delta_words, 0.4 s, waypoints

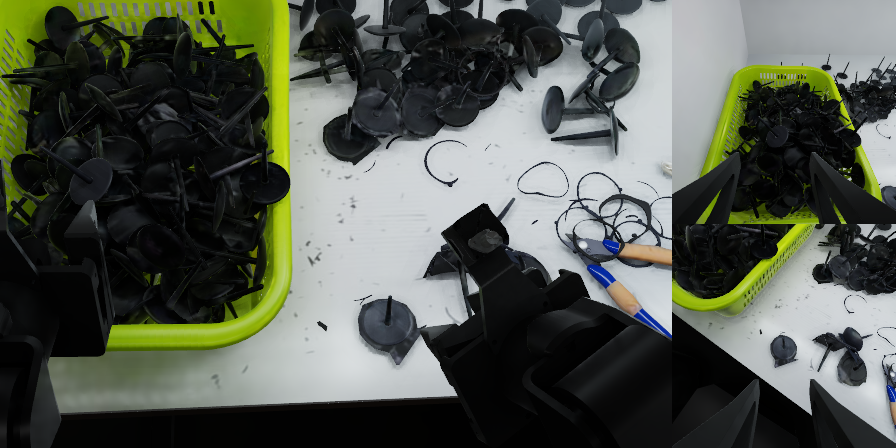R 82 644 259, -41 73 55, 80 0 60, 38. L -186 573 301, 0 42 91, 100 0 0, 54. Camera 780, 0 89 46, 100 0 0

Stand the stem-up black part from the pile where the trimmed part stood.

done
